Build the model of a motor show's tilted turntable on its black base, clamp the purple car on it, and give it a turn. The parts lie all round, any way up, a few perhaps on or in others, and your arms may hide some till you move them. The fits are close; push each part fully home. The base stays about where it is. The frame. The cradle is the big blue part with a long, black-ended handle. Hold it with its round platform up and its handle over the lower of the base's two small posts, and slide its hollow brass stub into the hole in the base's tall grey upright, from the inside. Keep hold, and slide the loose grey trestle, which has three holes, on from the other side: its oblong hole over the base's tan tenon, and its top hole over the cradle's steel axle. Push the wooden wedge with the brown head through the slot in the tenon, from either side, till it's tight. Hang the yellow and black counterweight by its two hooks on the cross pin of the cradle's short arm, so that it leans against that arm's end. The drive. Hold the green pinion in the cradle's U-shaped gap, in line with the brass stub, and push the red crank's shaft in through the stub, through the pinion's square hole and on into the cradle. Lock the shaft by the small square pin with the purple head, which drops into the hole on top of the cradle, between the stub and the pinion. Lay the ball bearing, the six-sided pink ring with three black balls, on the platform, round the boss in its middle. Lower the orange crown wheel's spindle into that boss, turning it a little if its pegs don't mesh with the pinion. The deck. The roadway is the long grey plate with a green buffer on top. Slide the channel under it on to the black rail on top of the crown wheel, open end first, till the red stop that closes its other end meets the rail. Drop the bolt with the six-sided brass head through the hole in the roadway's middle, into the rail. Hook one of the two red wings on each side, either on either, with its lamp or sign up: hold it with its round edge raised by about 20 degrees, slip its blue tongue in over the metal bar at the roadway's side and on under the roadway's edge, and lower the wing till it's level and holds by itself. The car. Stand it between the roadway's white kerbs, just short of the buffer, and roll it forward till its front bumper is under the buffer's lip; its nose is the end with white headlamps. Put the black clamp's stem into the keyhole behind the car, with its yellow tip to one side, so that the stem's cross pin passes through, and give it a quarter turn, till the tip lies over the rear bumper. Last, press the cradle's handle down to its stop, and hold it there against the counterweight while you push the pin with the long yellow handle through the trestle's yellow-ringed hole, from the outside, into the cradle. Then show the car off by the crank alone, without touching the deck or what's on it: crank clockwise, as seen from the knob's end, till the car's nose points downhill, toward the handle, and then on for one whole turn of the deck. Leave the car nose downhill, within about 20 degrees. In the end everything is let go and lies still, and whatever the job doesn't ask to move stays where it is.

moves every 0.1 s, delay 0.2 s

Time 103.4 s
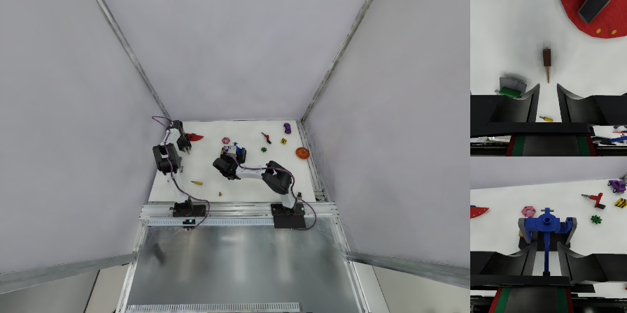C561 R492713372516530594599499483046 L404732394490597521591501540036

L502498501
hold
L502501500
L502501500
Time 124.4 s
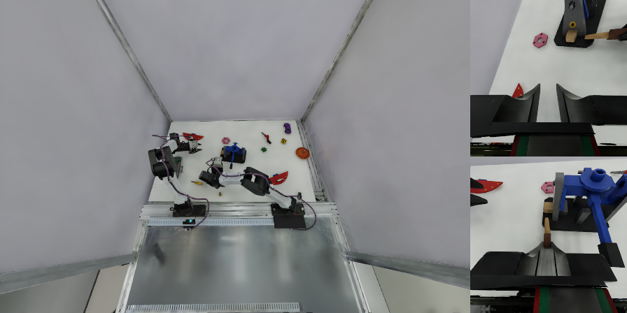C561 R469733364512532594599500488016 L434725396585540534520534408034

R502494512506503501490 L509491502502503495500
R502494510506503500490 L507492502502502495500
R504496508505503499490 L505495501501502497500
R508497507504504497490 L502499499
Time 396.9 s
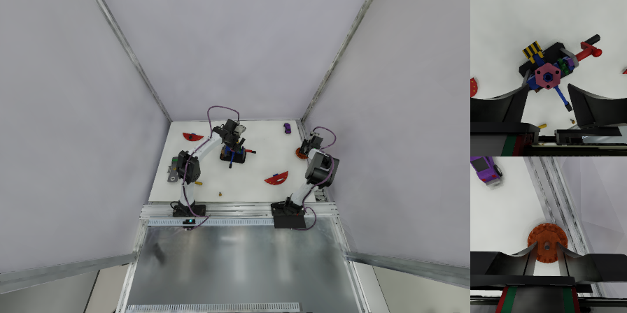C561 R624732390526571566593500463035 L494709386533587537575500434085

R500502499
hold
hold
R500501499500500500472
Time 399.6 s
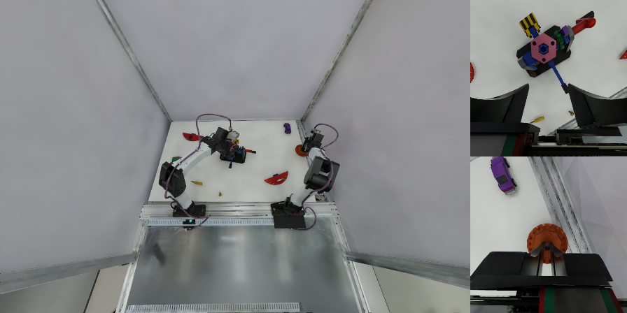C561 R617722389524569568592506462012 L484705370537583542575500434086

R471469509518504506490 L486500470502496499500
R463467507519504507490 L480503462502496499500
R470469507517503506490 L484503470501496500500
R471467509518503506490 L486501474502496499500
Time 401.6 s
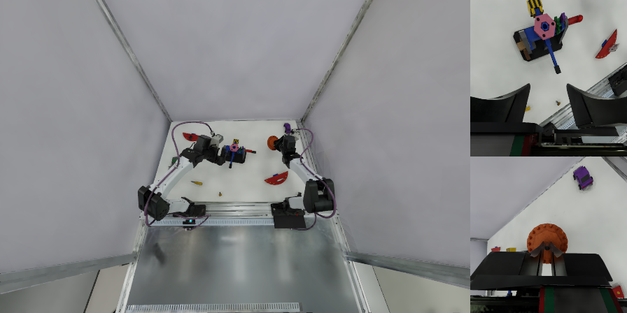C561 R564701390502544590580553472012 L473695356549573547583479448080

R472467504516504515490 L504497501488495489500
R466465504517503517490 L503495504487494487500
R472468504515502514490 L502498502488495490500
R473468504515502516490 L504497502488496489493
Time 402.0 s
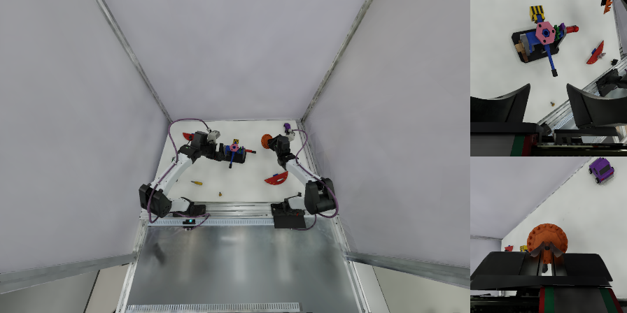C561 R553697390497538593575562477012 L473693359553571545583467455080

R472469505514503517490 L505496502487496488493
R465467505515502519490 L503495505486494487494
R458467505514500521490 L503493507485493486500
R458465506514500522490 L504492507484494485500
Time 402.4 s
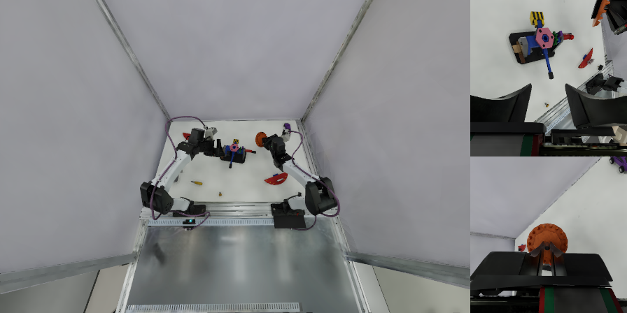C561 R542692390492530595567572483012 L473690362558569543581456462073

R463462508514501523490 L505493505484495485500
R462456509515500524490 L505492506483495484494
R460450510516500527490 L505492506482495483494
R465451509516500525490 L505492505484495485495
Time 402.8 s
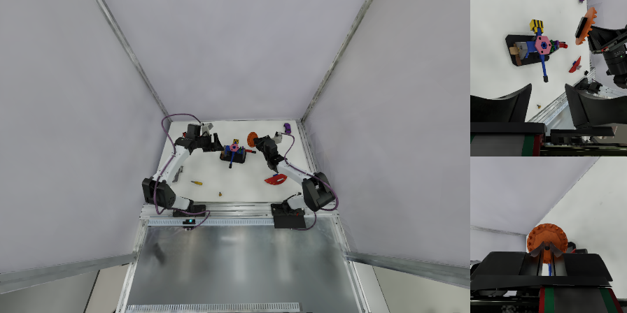C561 R529691389484526595557581487012 L473687367564565542577442472072

R463451507516499527490 L506491506483495484500
R462451506515498529490 L506489507481495482500
R471454506514499526490 L506491506484496485500
R470453505513497528490 L506491508482496483493
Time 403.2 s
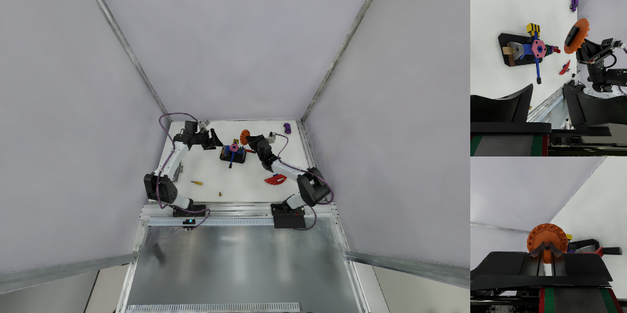C561 R515686390477517596541591494012 L473682372571559539568428485067

R472452504513497530490 L507489509480496482493
R475454504512496530490 L508484514479496479493
R478457501512495530490 L508483517478495478500
R488461500511496524490 L510484516477496478500
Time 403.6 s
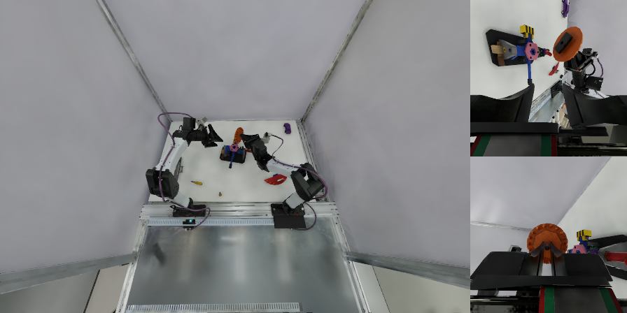C561 R507683392472510596526597498012 L473679376576554536559419496060

R494462499510497518490 L511482518477497477500
R497464498510498514490 L514481520478498478500
R498467498509498511490 L513483519480498479500
R498469498509498510490 L512486514482499482500
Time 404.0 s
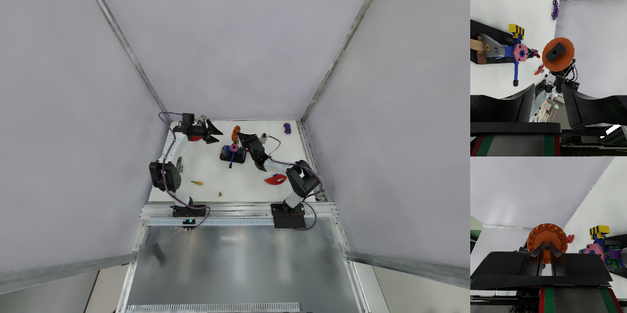C561 R504681393470504595512599500012 L475675383583545531543411515059

R498471498508499509490 L513490510486500486500
R499473498508499508490 L513492508489500489500
R500477499507499506490 L513495507492501492500
R500482498505500504490 L512497506493501493500
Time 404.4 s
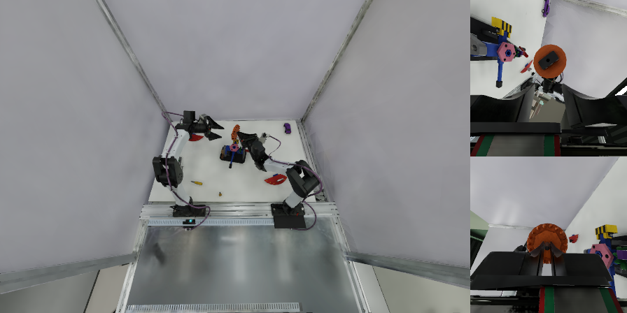C561 R503678392469500595507600502012 L478672388588537528529409529059

R500488499504500503490 L513499505493502494500
R501493499 L515500504493502494500
R501497499 L515500503494502494500
L513500502495502495500
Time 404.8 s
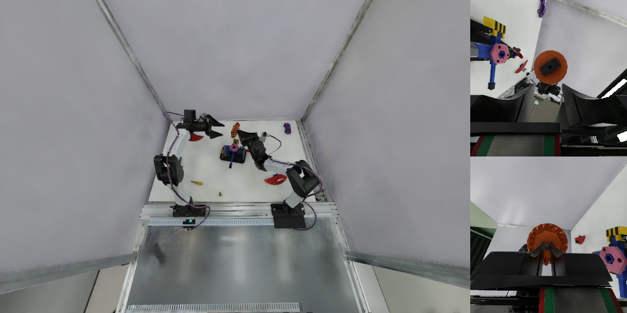C561 R503673392468494595503600508012 L479670391590534529524409533059

L510501500496502496500
R500502499 L508503499496503497500
R500502499 L507504498496503498500
R500502499 L507505497496503498500
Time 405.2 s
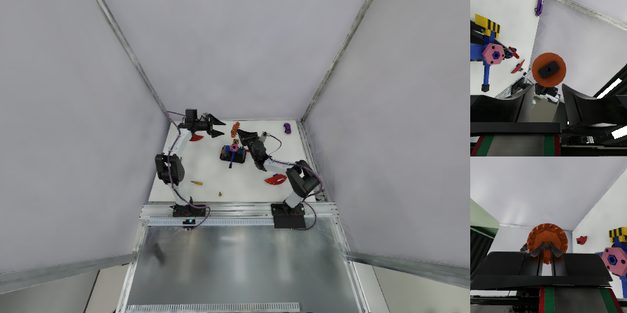C561 R503673392469492595502600509012 L481669392590532529521409535059

R500502500 L507504497496503498500
R501502500 L506503497497502498500
R501502500 L504503498497502499500
R501502500 L501502499
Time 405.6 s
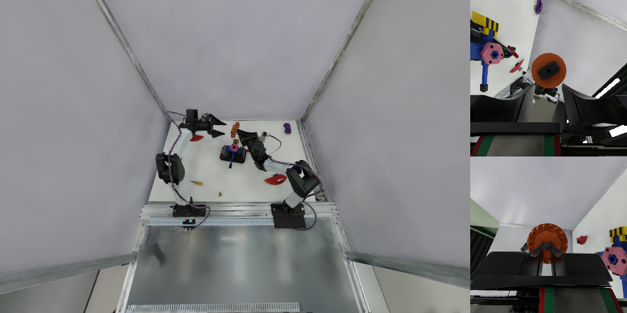C561 R503673392468492595502600509012 L482670392591531527520409536059

R501502500 L500501499
R501502500
R501502500
hold
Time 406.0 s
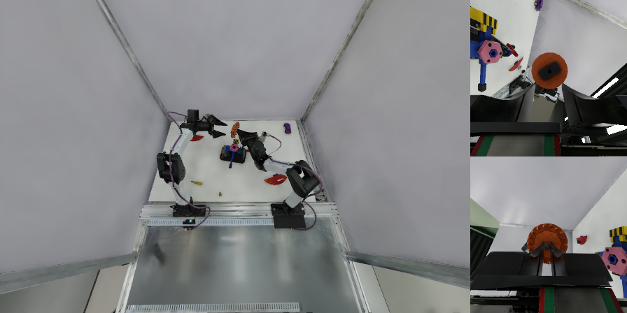C561 R503673392468492595502600509012 L483671392592531525520409538059

R501502500
R500501500498496499490 L495488498
R500500501497493500490 L490476497
R499501501495489500490 L485464496
R498501502494486501490 L481459494
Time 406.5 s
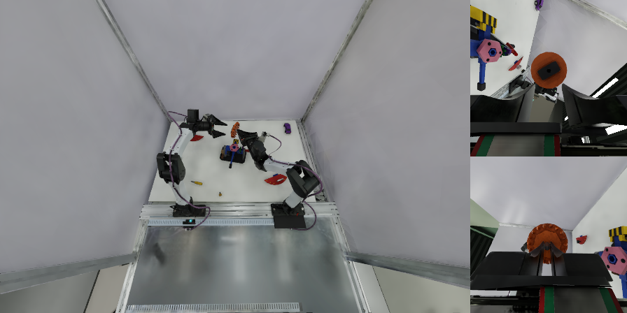C561 R503673392467493594502600508012 L483669392592531525520410538059

R497500502493485501490 L479465493
R494498501492482502490 L478469493497500501500
R492497499490480502490 L479473493495500501500
R492496498492483502490 L484483494495500501500
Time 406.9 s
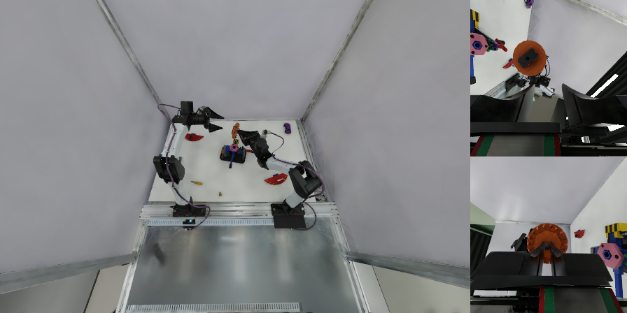C561 R503674393458499591502600502012 L479653391592529526519408534059

R492498498490482503490 L489497494497498503500
R492499497489481503490 L495510493499497506500
R493500498486479504490 L499518492505493509500
R494501500485478505490 L501524490510489512500
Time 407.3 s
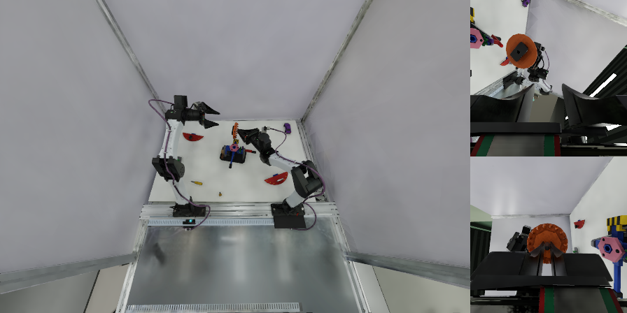C561 R502674393445506583501600494012 L476645390592529526520408534059

R493506499483478505490 L503524487516485513500
R491514499481477504490 L507516488524483513500
R491521499478477504490 L507514492527481511500
R492521498477478504490 L506516498527479508500
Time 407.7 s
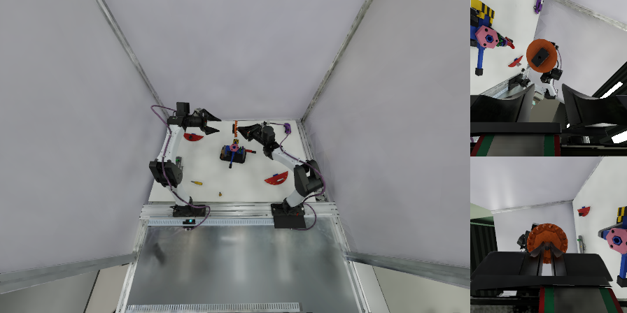C561 R502669394431509571497599484012 L477655385587537532526410535059

R493519498479480505490 L505518504526477505500
R494516497480481505490 L504519507526475502500
R495514497485486504490 L504515509526474499500
R497513498489491502490 L502509511525475496500
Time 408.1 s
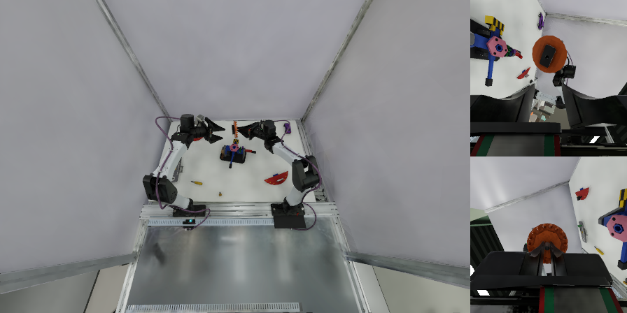C561 R501671394419517556497595468012 L481663378579537549530407521059

R498513499492495501490 L499498514523478495500
R498511501494496500490 L497493516521479494500
R499511503495497500490 L496491514519481493500
R499510503496498500490 L496493510517482493500
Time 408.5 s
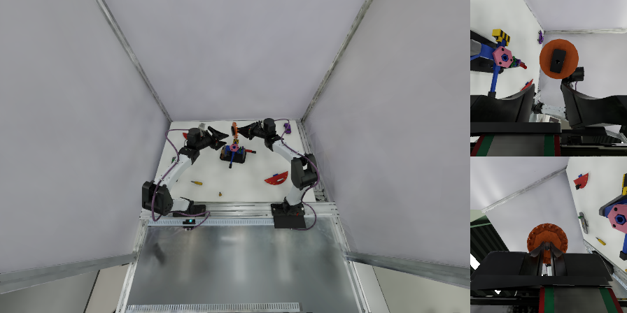C561 R500672393414518548498592460012 L485672376570528565528405511059

R500510504497499500490 L496493508515484493500
R500508503 L495491510514484492500
R500504502 L495490510514485492500
L495491511513485492500
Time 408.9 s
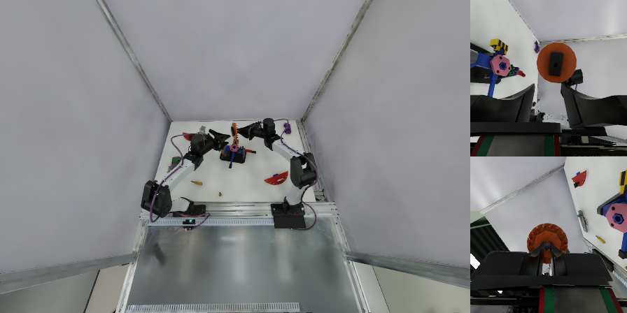C561 R500674393413520545498591458012 L487674377564519574524403504059

L495494511511487492500
L493497510508489494500
L491500509505491496500
L490500506504492497500
